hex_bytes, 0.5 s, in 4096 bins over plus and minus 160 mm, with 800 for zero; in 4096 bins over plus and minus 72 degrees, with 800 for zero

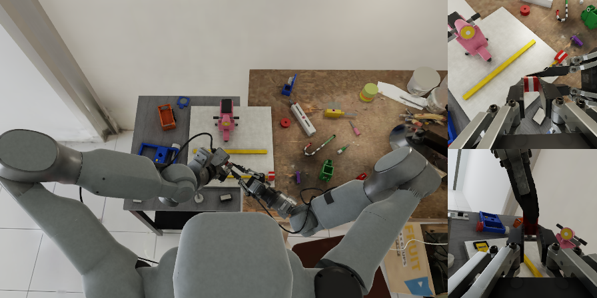R 11 1060 404, -76 2 65, 60 -37 71, 18. L 2 1040 402, 42 79 45, 76 -3 -65, 17. Camera 1229, -1 91 40, 100 1 0

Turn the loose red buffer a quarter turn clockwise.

8077F3804800800800ABB7FB7FC8018027FF7FEFFF
